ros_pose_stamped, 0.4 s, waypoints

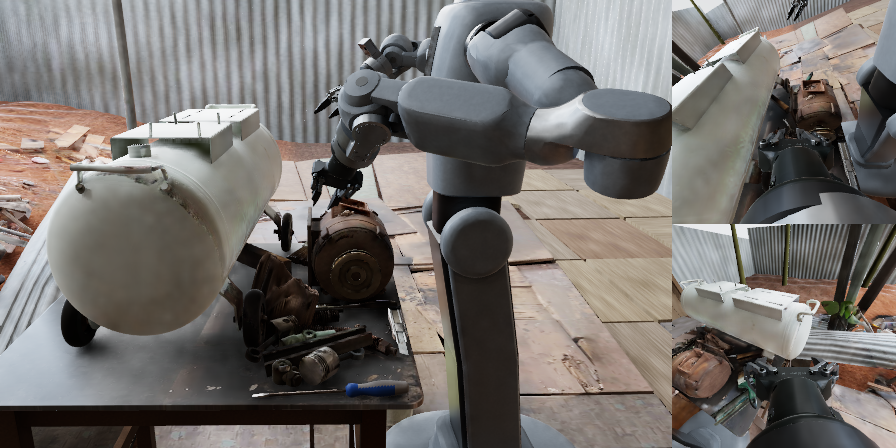R 304 -462 343, 76 30 -58, 37 -93 1, 102. L 312 142 257, 26 -67 -70, -95 -7 -29, 27. Camera 327 1257 572, -4 -95 -30, -100 4 0
right_pose: {position: {x: 0.3039, y: -0.4622, z: 0.3433}, orientation: {x: -0.872, y: -0.170, z: -0.451, w: 0.085}}
right_gripper: {position: 0.1018}
left_pose: {position: {x: 0.3120, y: 0.1418, z: 0.2572}, orientation: {x: 0.638, y: -0.664, z: 0.361, w: 0.149}}
left_gripper: {position: 0.0269}

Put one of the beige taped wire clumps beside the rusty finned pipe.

left_pose: {position: {x: 0.3042, y: 0.0559, z: 0.2551}, orientation: {x: 0.469, y: -0.819, z: 0.305, w: 0.128}}
left_gripper: {position: 0.0256}
